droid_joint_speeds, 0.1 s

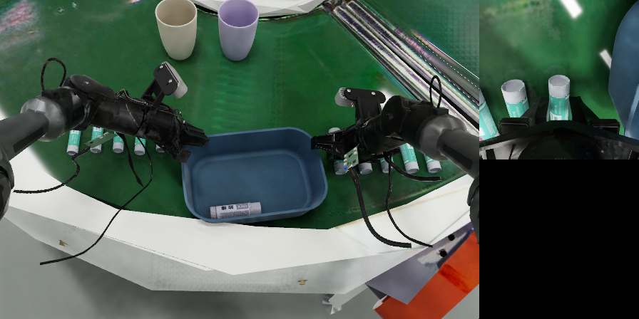R joints 3 112 -63 18 33 -8, 389 -242 23, 26 17 -95, -1 99 17, 22. L joints -16 126 -81 -69 52 88, 402 24 67, 10 -79 -61, 87 37 -33, 3. Camera 3 2 730, 47 -7 -88, -3 -100 6

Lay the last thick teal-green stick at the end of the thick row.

[0.01, -0.05, -0.02, -0.08, 0.07, 0.11, 0.57, 0.00, 0.00, 0.01, 0.01, 0.00, -0.02, 0.64]
